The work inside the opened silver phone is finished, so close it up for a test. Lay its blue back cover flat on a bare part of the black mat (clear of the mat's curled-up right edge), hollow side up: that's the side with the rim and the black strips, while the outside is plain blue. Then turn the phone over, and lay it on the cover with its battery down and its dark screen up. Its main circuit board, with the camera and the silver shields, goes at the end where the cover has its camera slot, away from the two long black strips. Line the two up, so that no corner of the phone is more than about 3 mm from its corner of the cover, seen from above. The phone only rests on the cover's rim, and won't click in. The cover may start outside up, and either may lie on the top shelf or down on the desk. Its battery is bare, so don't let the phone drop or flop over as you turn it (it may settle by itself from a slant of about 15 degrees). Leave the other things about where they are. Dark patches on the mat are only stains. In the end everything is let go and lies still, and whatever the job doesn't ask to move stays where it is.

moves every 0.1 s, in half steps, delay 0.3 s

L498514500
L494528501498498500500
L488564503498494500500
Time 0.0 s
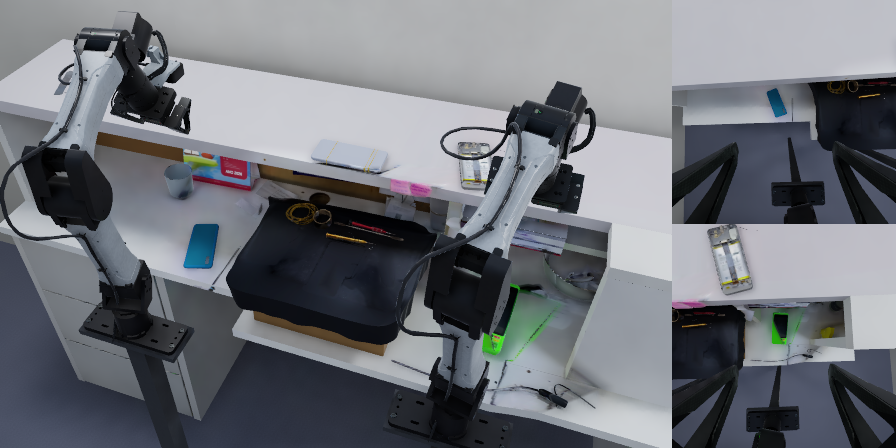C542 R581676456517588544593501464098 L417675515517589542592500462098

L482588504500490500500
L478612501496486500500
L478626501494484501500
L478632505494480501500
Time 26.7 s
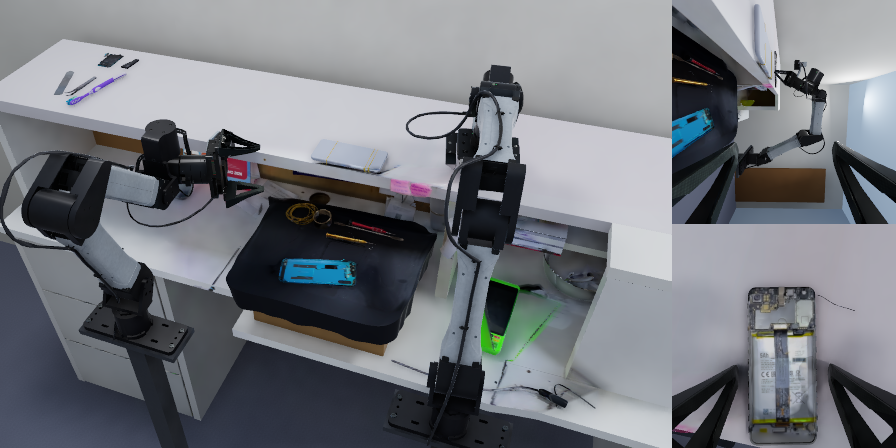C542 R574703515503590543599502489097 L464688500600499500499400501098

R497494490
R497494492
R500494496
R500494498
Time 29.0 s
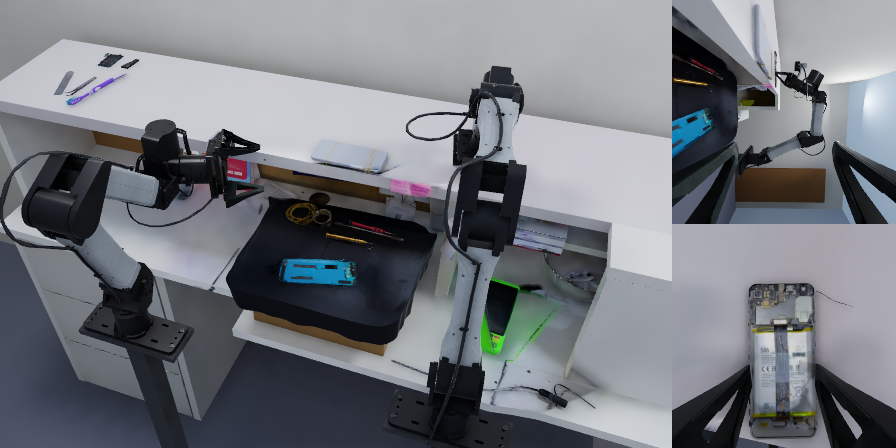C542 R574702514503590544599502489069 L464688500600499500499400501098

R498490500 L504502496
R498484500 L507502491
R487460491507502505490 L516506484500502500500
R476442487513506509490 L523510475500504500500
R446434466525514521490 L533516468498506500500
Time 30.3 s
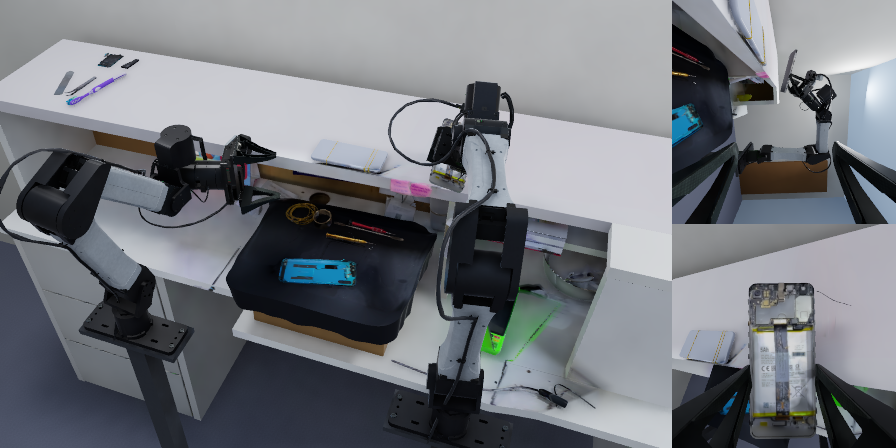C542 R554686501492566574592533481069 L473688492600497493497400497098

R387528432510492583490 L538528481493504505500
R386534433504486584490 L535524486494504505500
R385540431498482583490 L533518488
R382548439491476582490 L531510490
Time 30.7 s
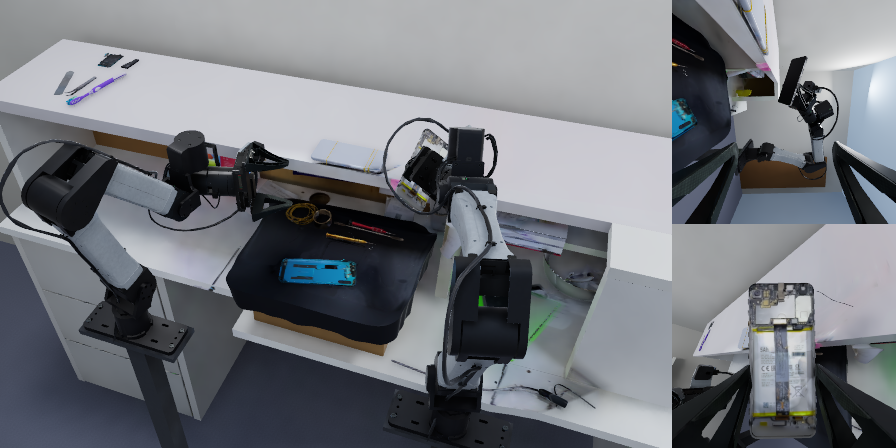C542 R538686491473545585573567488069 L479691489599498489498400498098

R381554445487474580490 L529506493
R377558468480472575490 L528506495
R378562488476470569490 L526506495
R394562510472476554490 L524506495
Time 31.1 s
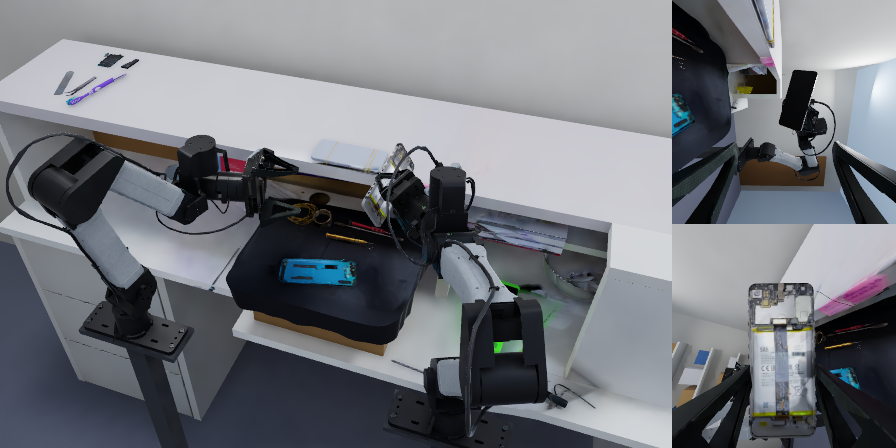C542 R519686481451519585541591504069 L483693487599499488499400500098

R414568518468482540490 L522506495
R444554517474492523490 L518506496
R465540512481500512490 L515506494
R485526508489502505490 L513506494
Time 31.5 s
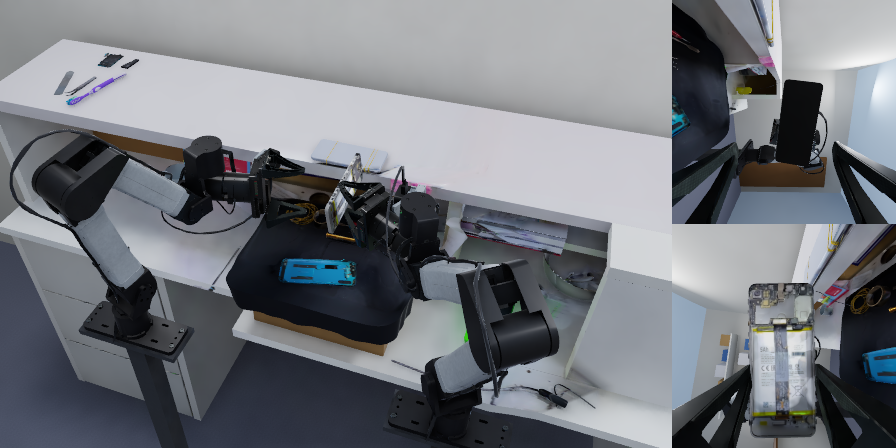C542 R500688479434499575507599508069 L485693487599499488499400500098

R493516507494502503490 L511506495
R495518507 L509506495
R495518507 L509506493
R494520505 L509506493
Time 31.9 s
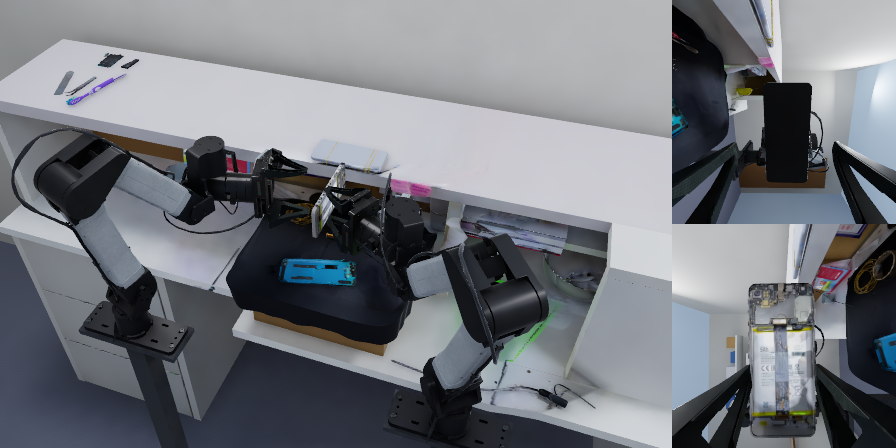C542 R494691480432499573499600500069 L487693487599499489499400500098

R494518505 L507504495
R494514503 L504502498
R496508500
R498504500
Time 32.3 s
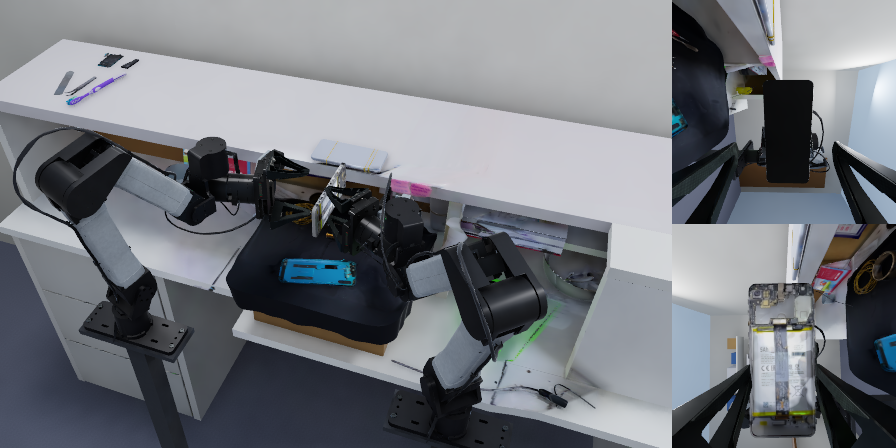C542 R494692480432499574499600499069 L487693486599500488500400500098

hold
hold
hold
hold
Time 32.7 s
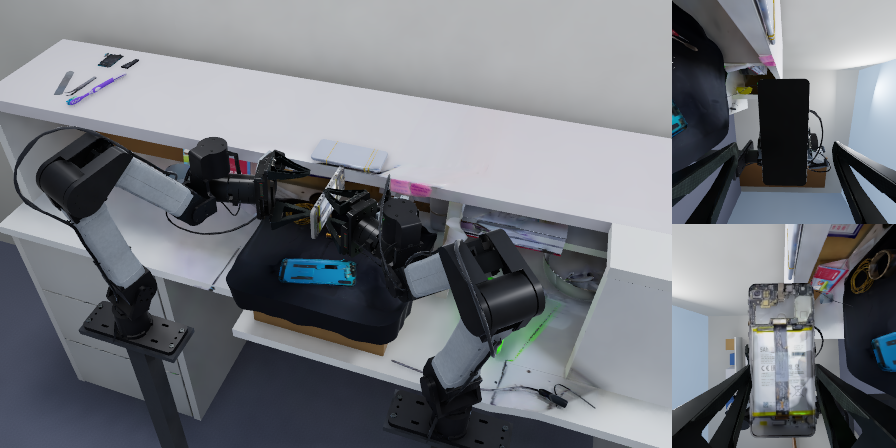C542 R494693481432501574499600498069 L488694486599500488500400500098

L506502497500502500500
L513502494
L527502491
L535502490500502498500
L536500494
L534504496
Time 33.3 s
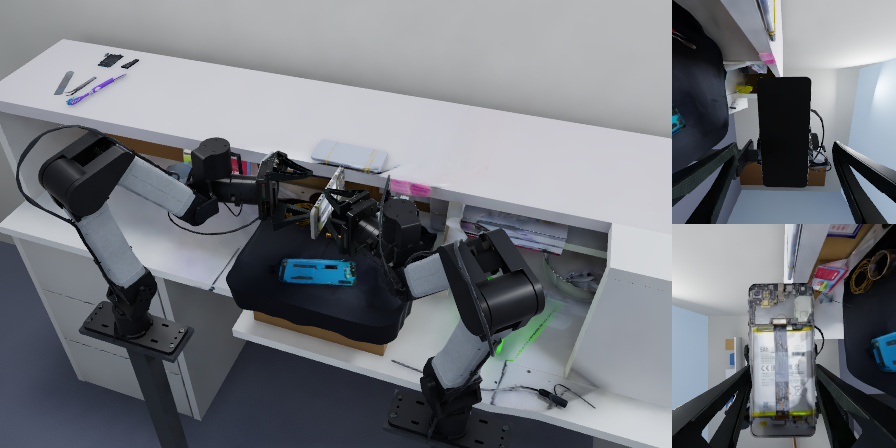C542 R494693481432501574499600498069 L489694485599500487500400500098

L524502499
L518500502
L511500505
L508498503
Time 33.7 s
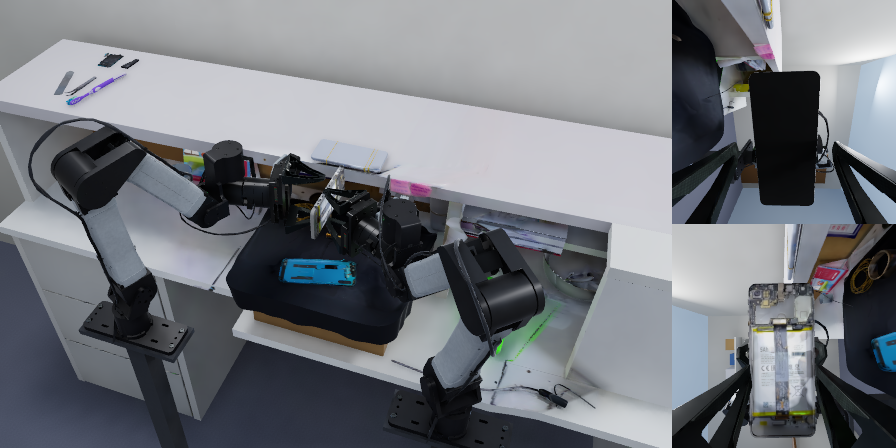C542 R494693481432501574499600498069 L495694483599499485499400499098

L504500502
hold
hold
hold
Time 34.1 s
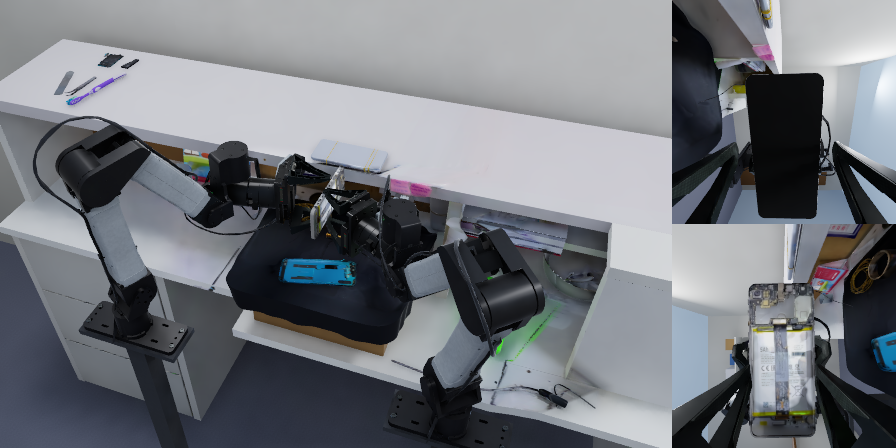C542 R494693481432501574499600498069 L497694483599499486499400499098

L500500502496500500460
L500500500498500500460
L500500500498500500480
L498500500498500500488
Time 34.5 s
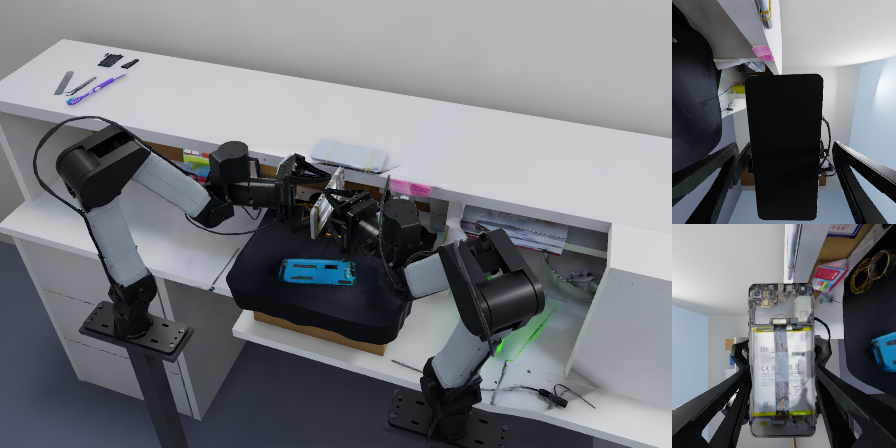C542 R494693481432501574499600498069 L497694484599499486499400499088

L498500500498500500488
L500500500498500500488
R500500500500500500530
R500500500500500500530
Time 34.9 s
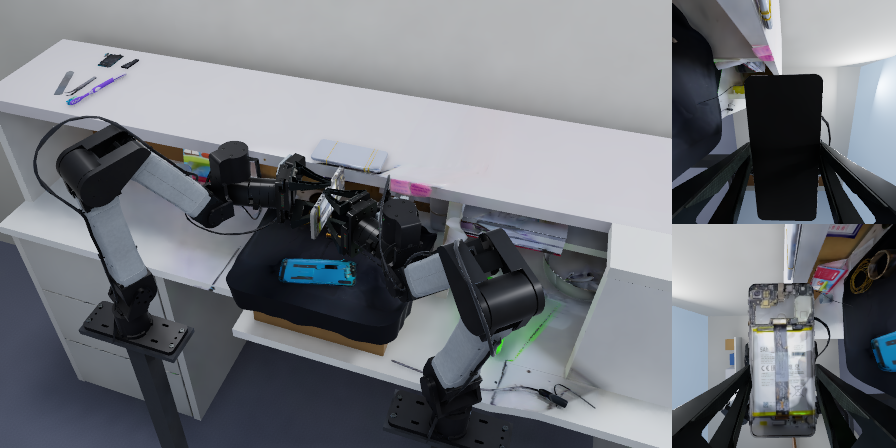C542 R494693481432501574499600498069 L498694484599499486499400499069

R500504500498500498518
R500506500
R500504500
hold
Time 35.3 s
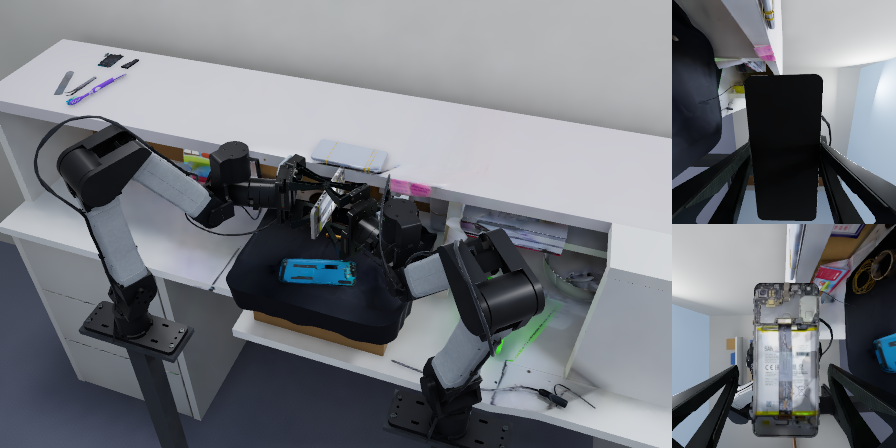C542 R494693481432500574499600499097 L498695484599499486499400501069

R507502493 L488502497504502502490
R513500486 L477506495509506505490
R533508468503498494500 L462516484523516511490
R551522452504494485500 L451516475540524514490
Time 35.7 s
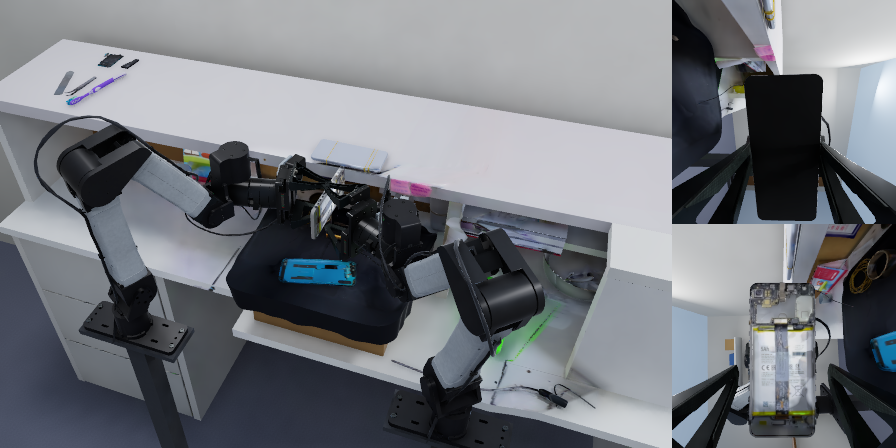C542 R494694481432501574499600498097 L498695484599500486500400501069

R560540447509486471500 L456514465556536516490
R556546445514478460500 L467510458568544512490
R545556451516470450500 L483496460579550507490
R535558454522464445500 L492490465583554501490
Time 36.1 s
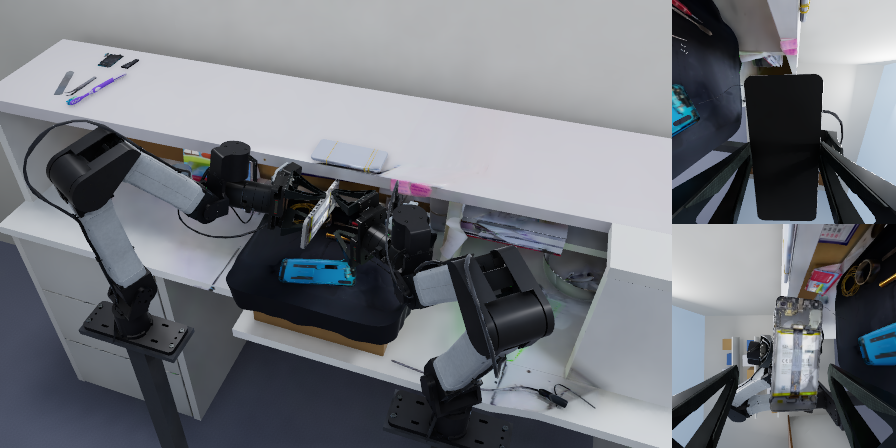C542 R500695476433504574504600498097 L493703482597515480515401500069

R529558458526460443500 L498492468585556500490
R526554463530458442500 L504500467583558501490
R525546471534458444500 L509514473579556505490
R528536483540458443500 L510528479576552511490
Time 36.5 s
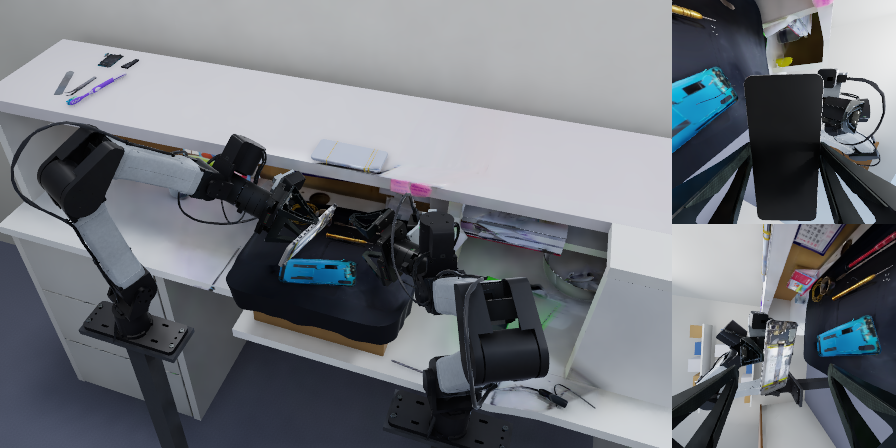C542 R509707470429521568528596500097 L488709475585539466531409473069

R527532491538464449500 L508532483572550514490
R526528497537468455500 L508534485571550518490
R518516502533474468500 L507538489567548520490
R515506504526480479500 L505542491565546523490
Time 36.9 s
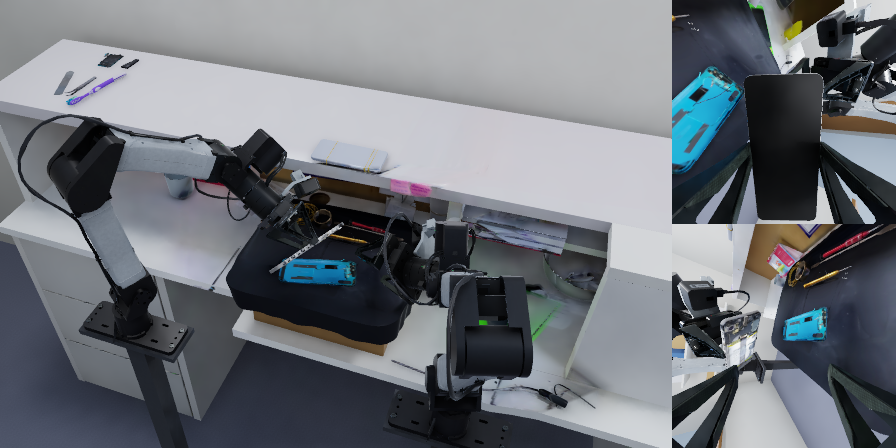C542 R515721464427539556553584510097 L487713469569560460527427438069

R507494507519488488500 L502548498563546525490
R505488507511492495500 L500550502562544527490
R503486508506496499500 L498554514562544527490
R503486508 L493556523560542527490
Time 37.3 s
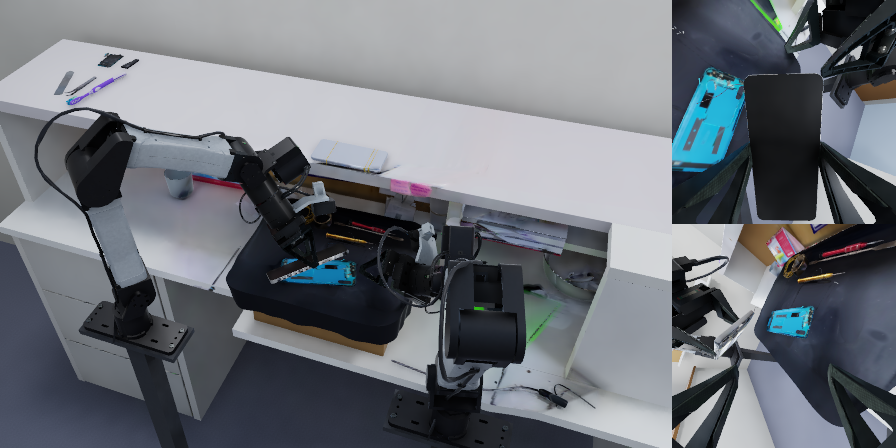C542 R518727462428546552564572526097 L488720465550580467517454413069

R503486508 L488556540551536524490
R503488508 L488552550545532521490
R503490506 L488542552530522515490
R500494502 L494534549519516508490
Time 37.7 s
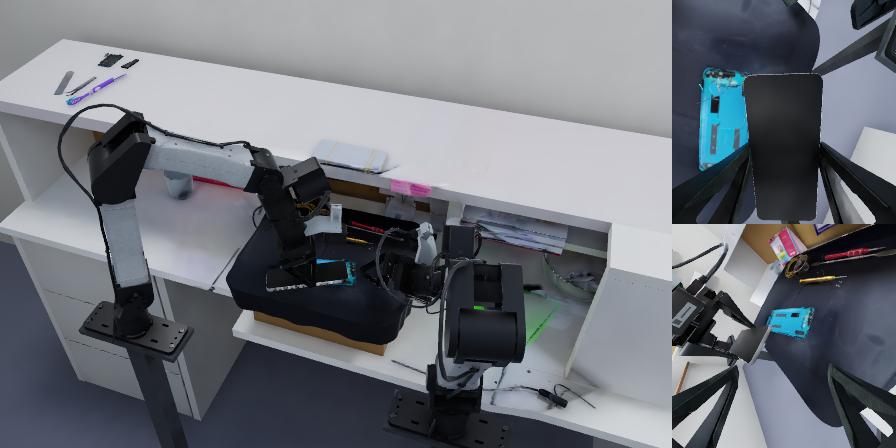C542 R518727462428546552566569529097 L487729465530594483502482402069

L496522539510510503490
L494518535506506501490
L495512523
L494512515
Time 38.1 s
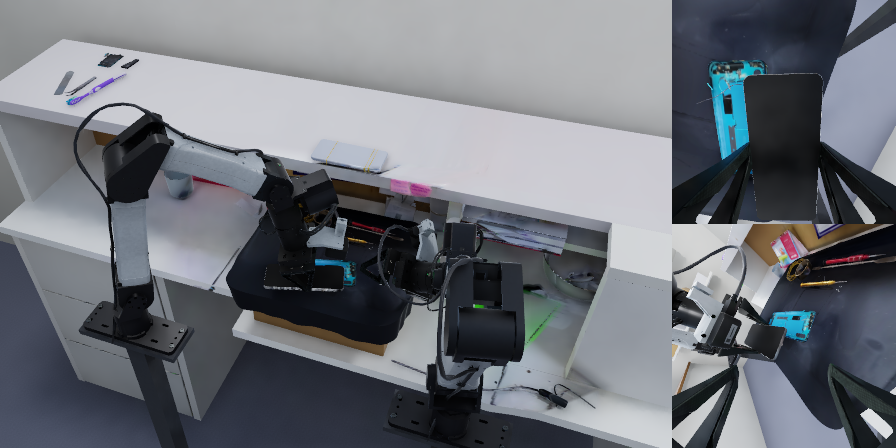C542 R518726463427545552565570530097 L486736471522597494492496400069

L491512511
L491510509
L491510509
L491510507
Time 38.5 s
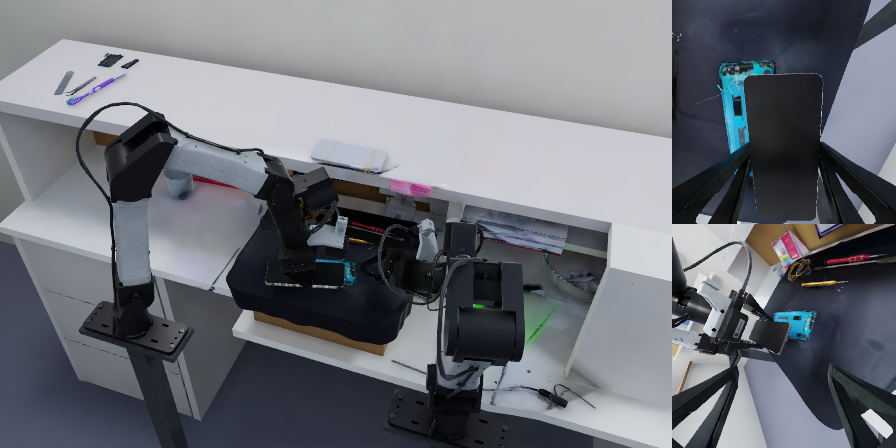C542 R518725463427545552565570531097 L486737474523597496490499401069

L491510507
L493508505
L492508501
L494506499
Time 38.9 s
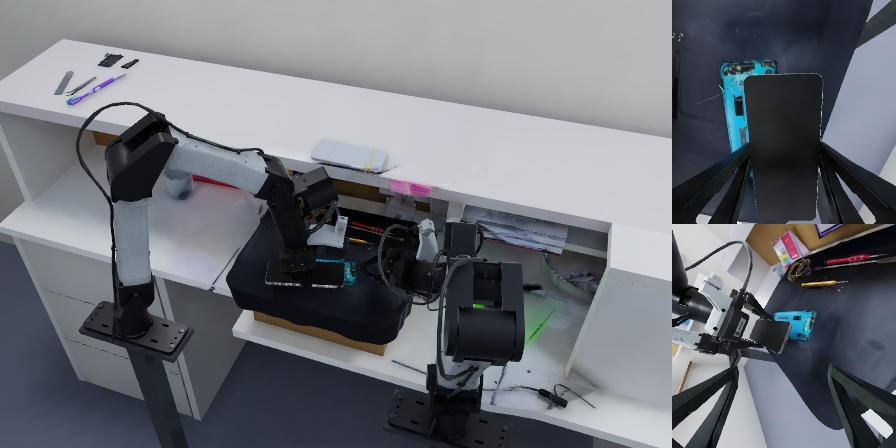C542 R518725463427545552565570531097 L486737475523597497490499401069

L496506498
L498504498
hold
hold
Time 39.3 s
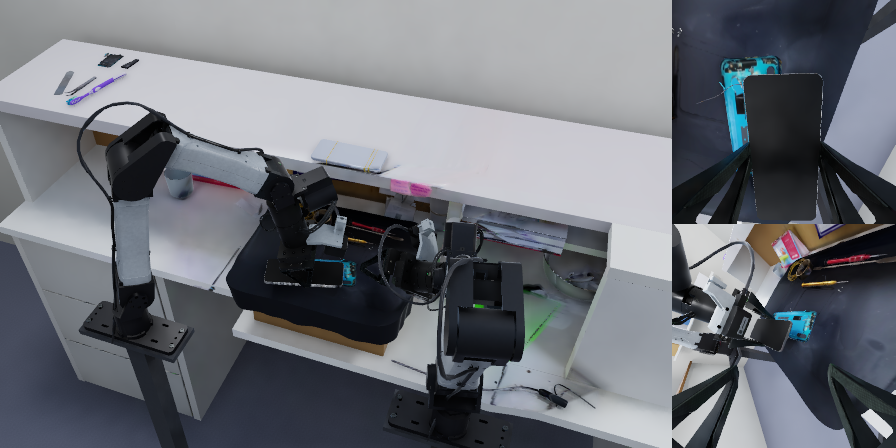C542 R518725463427545552565570531097 L485738476522598497490499401069

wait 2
L502500502
L507500507
L516500516
L525498525
L536490534
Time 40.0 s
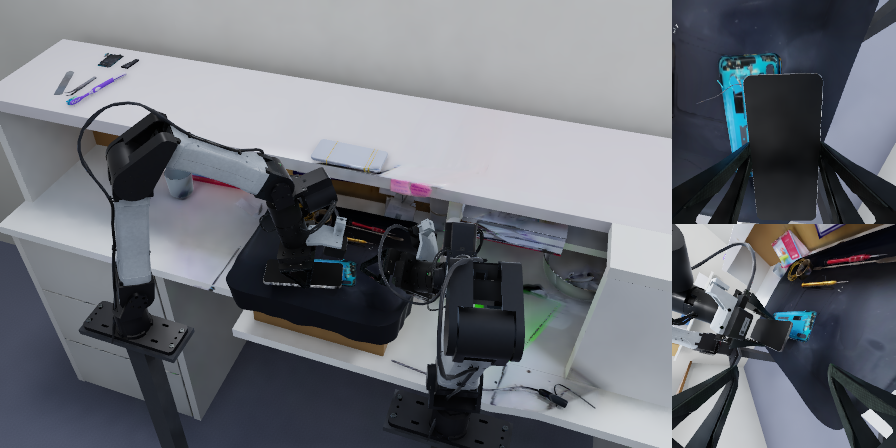C542 R518725463427545552565570531097 L485739476521598496490498401069

L543486537501504494490
L540488532501504494490
L535492526500504496490
L528496519
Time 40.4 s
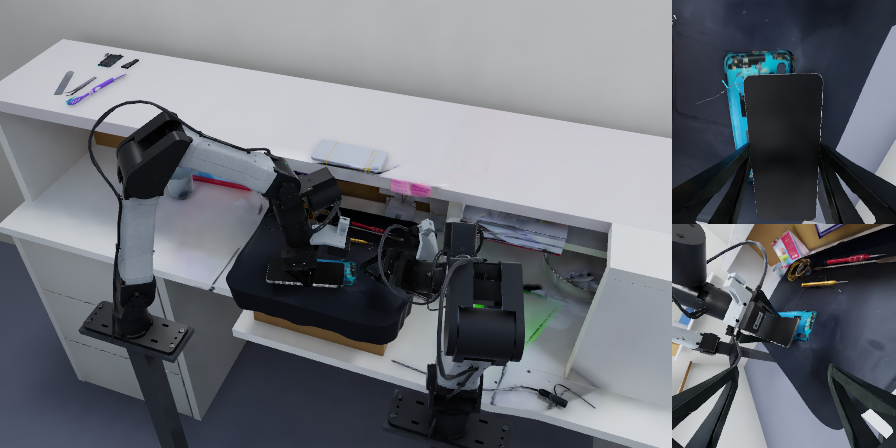C542 R518725463427545552564570530097 L487741480519598496491498400069

L524496515499504494490
L519496510501502494490
L521494506501502494490
L517496504
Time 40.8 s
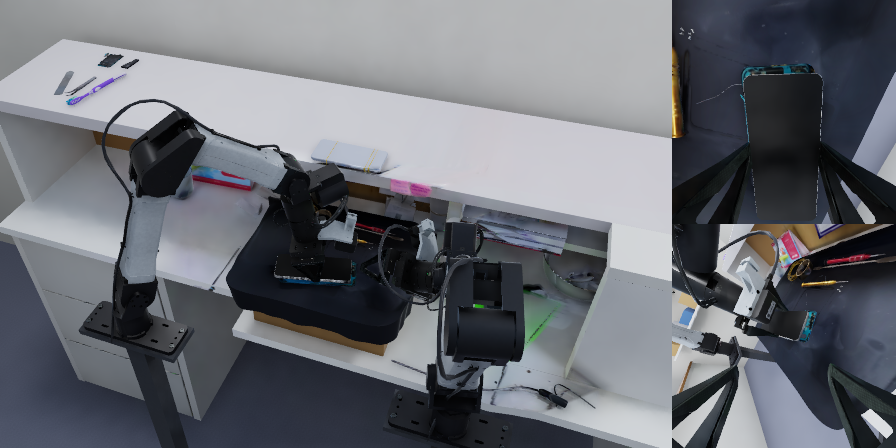C542 R518725463427545552564570530097 L490743484519598495490497401069

L514496502
L514494502
L514492502
L512492501
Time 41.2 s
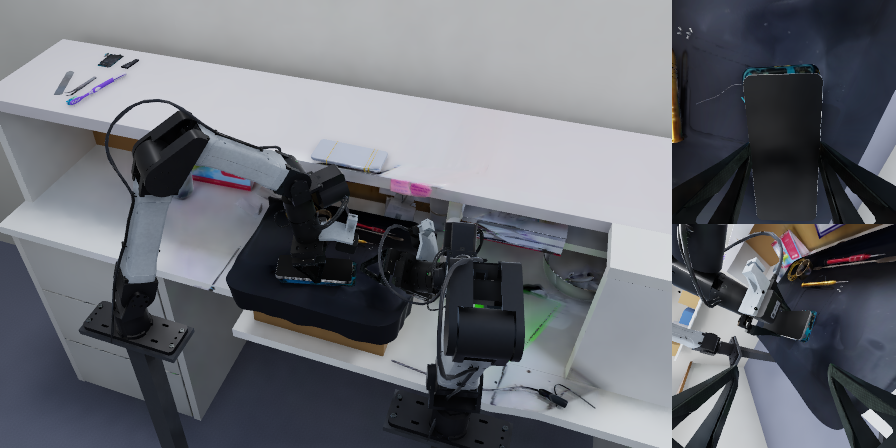C542 R518725463427545552564570530097 L490744484519598495489497401069

L512492501
L512492501
L512492501
L512492501
L510492501
L506494501
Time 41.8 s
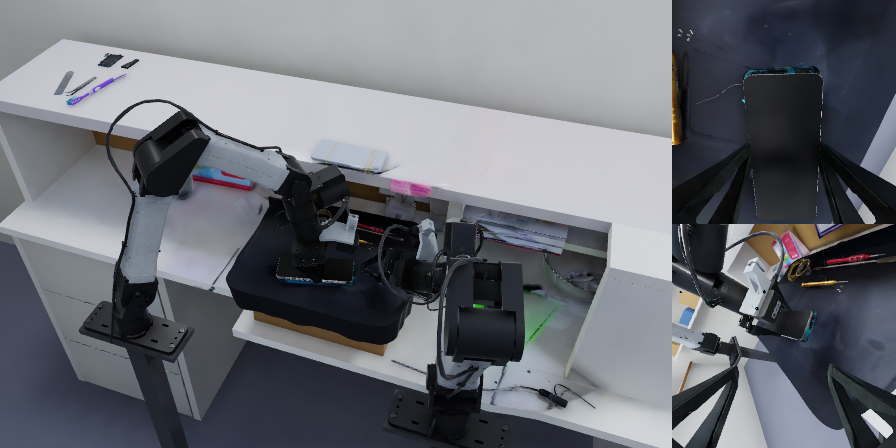C542 R518725463427545552564570530097 L491744484520598495489497401069

L504496500
hold
hold
L500500500
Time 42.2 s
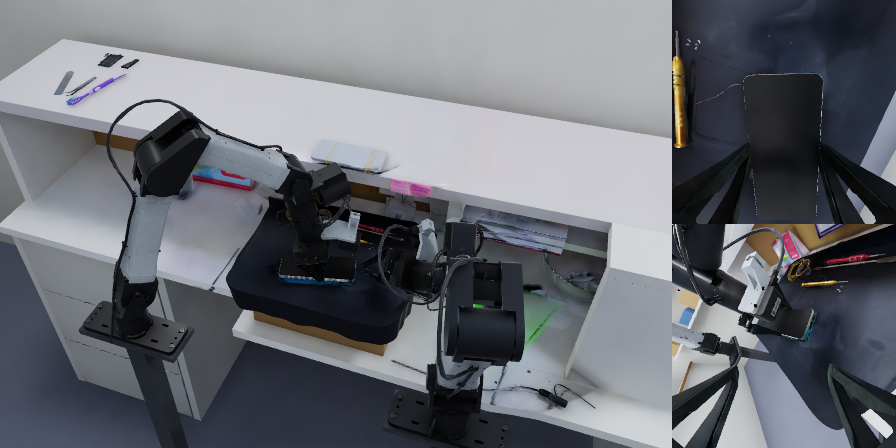C542 R518725463427545552564570530097 L492743485521598495489498401069

L500502500
L500504500
L500506500
L498508498
L498510498
L496510496
L494510497
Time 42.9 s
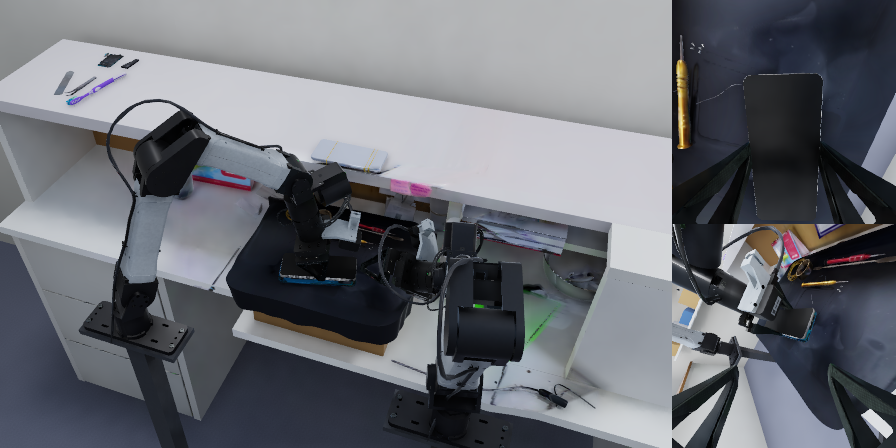C542 R518725463427545552564570530097 L493743485522597496489498401069

L494508497
L492508497
L492508497
L492508497
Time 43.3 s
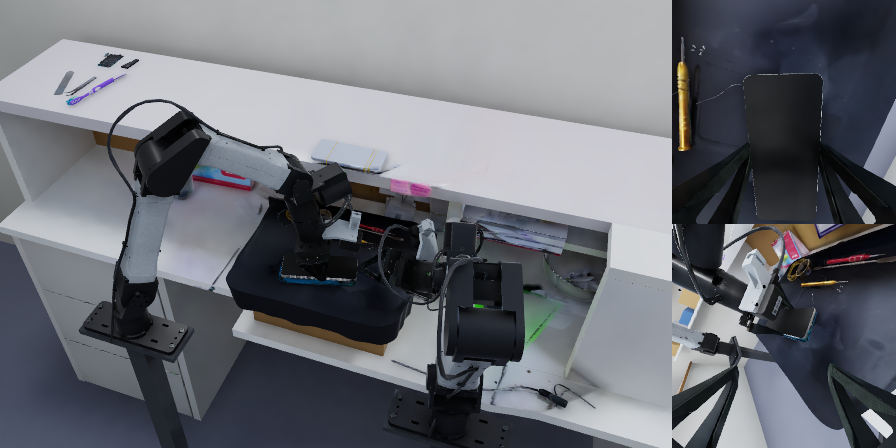C542 R518725463427545552565570530097 L493744485522597496489498401069

L492508497
L494508497
L494508497
L494506499
L496502498
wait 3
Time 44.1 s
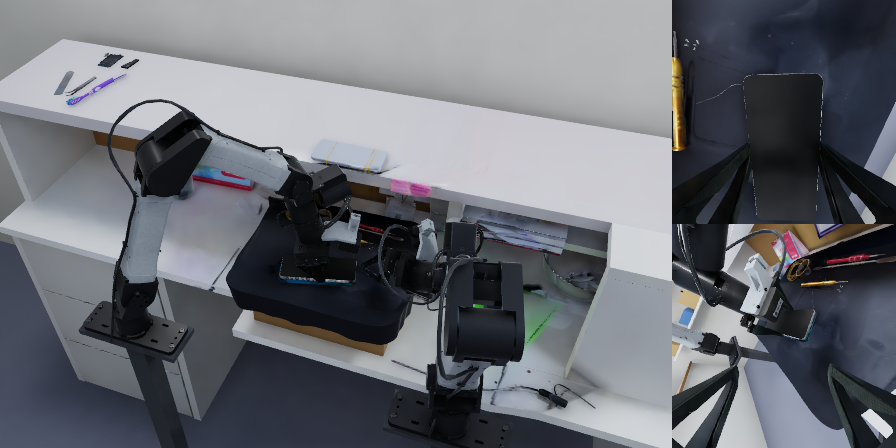C542 R518725463427545552565570530097 L492744485522598496489498401069

L500500500500500500531
L500500500500500500531
L500500500500500500519
hold
hold
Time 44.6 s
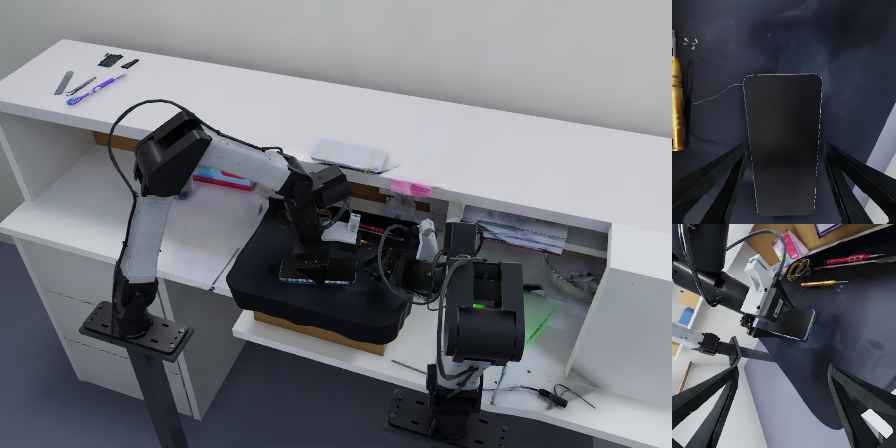C542 R518725463427545552565570530097 L492744485521598495489498401089

hold
L498494500
L498486500
L490462501
L482438504
L471410511503500494500
L462384522506500485500
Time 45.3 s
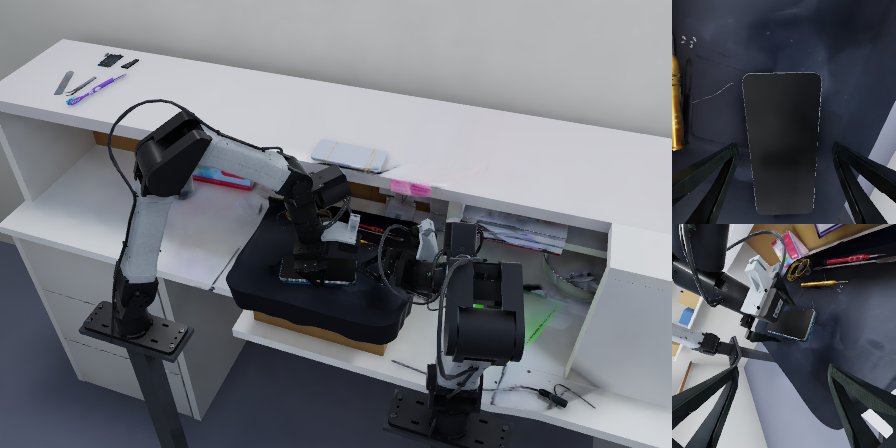C542 R518725463427545552565570530097 L491745484520598495489497401098

L455392527508500485500
L450412524507502487500
L459446515503504492500
L467468508502504496500
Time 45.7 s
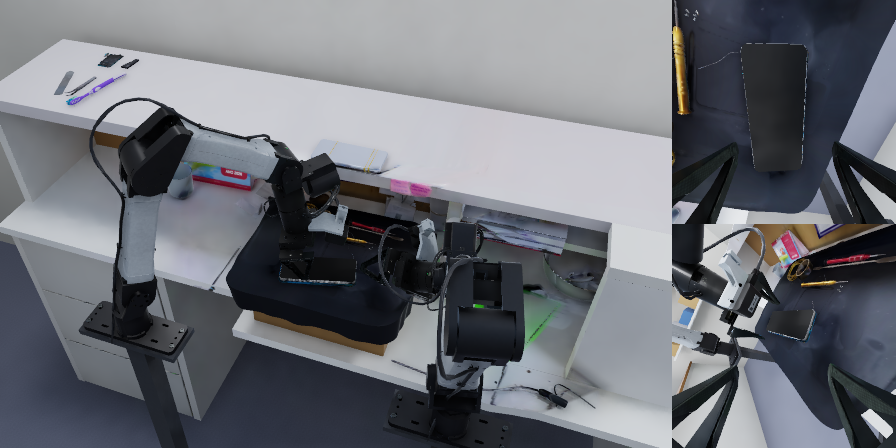C542 R518725463427545552565570530097 L483735484517598493490495401098

L480482502
L488486499
L492486501
L494484501
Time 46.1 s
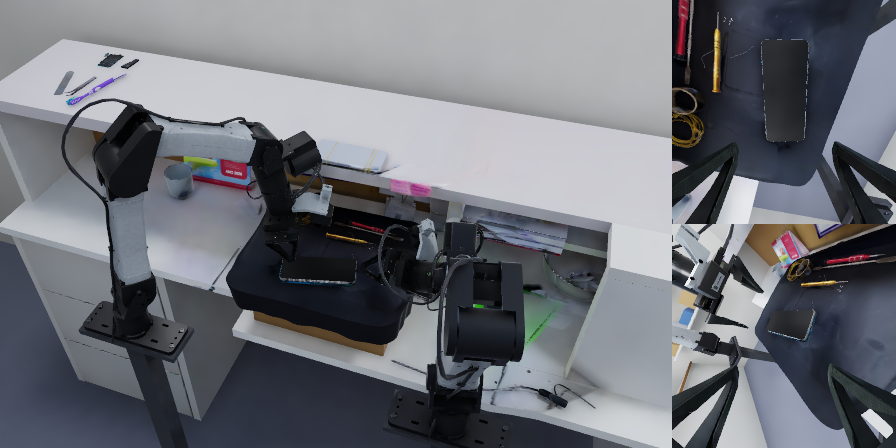C542 R518725463427545552565570530097 L478727487520598495490497401098

L494484501
L494484501
L496486500
L496494500
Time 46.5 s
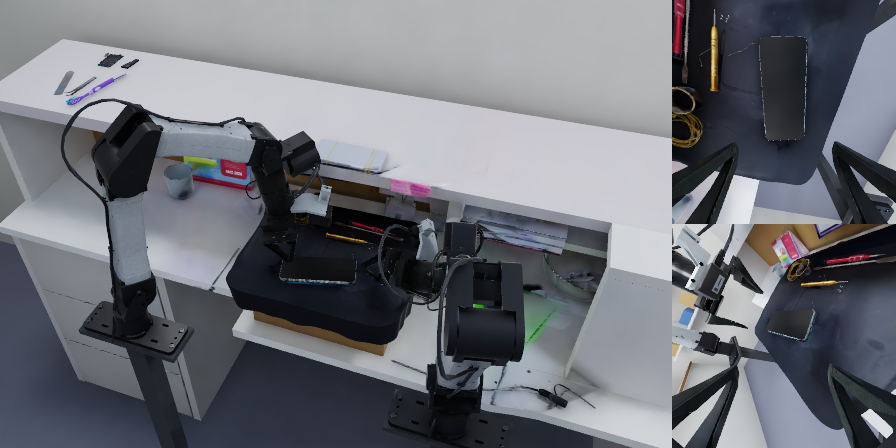C542 R518725463427545552565570530097 L477727487520598495489497401098

hold
hold
hold
hold
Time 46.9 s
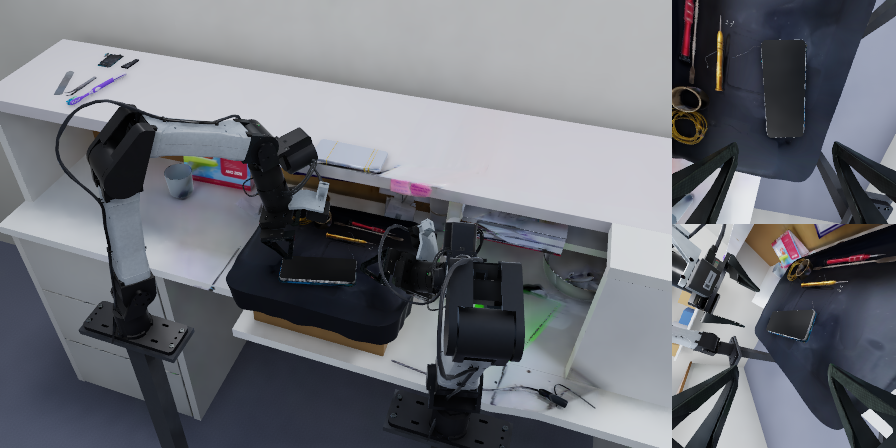C542 R518725463427545552565570530097 L477726487522598495489498401098

hold
hold
hold
hold
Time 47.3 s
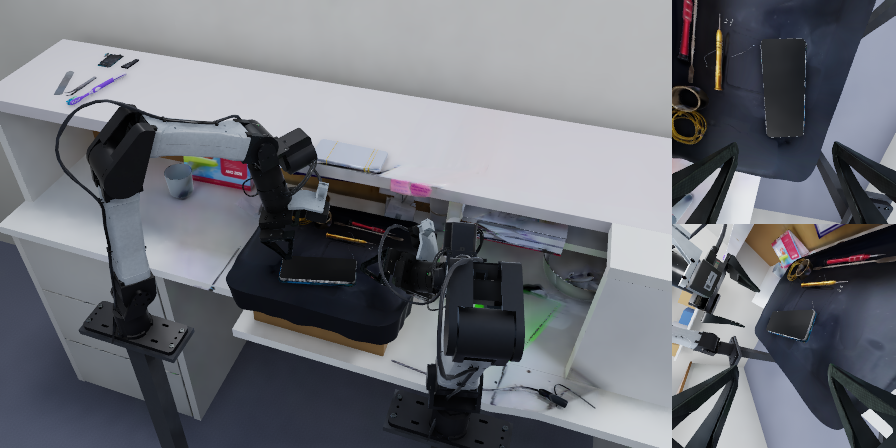C542 R518725463427545552565570530097 L476726487521598495489498401098

hold
hold
hold
hold
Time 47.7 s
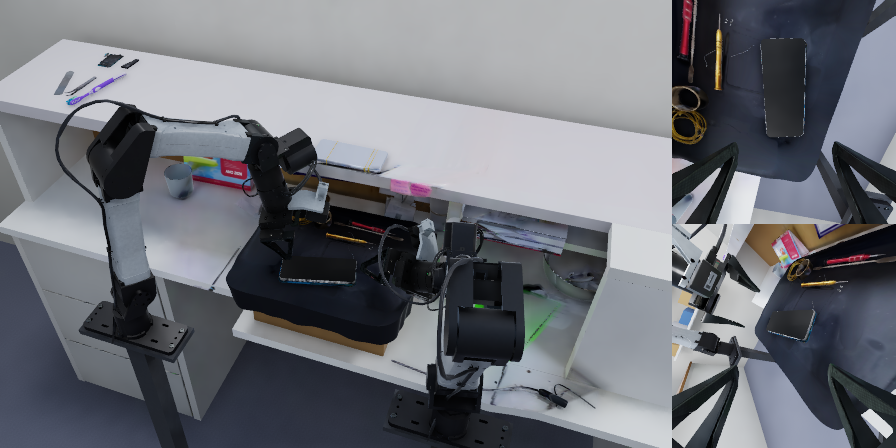C542 R518725463427545552565570530097 L476726487521598495489498401098

hold
hold
hold
hold
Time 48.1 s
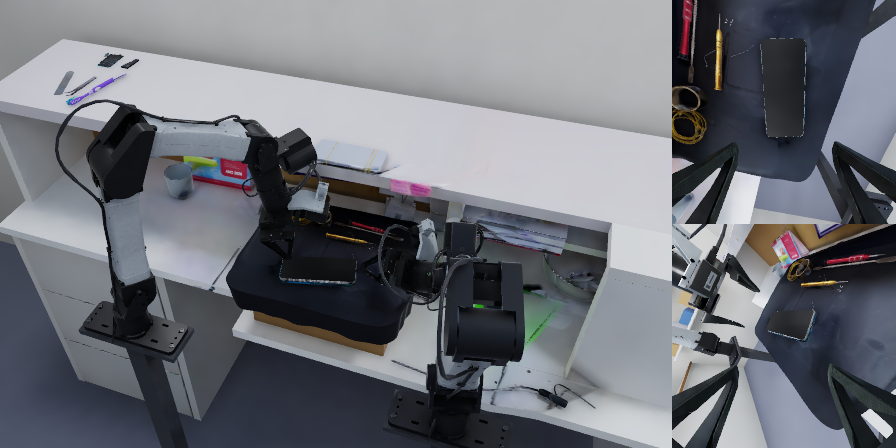C542 R518725463427545552565570530097 L476726487521598495489498401098

done
